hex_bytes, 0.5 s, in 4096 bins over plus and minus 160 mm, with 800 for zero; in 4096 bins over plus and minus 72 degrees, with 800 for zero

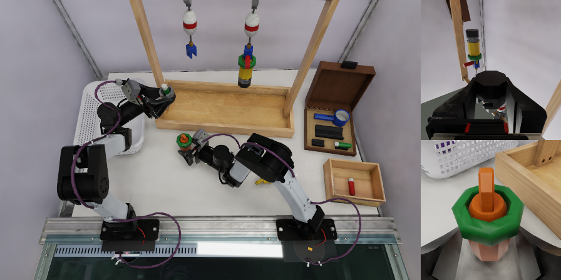R -121 904 496, -81 -1 58, 58 1 81, 63. L -165 686 570, 84 -20 51, -52 -1 85, 46. Camera 948, -2 87 50, 100 2 0

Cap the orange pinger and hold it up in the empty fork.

92C82872D80E7B0803AA9800800800800800800A32
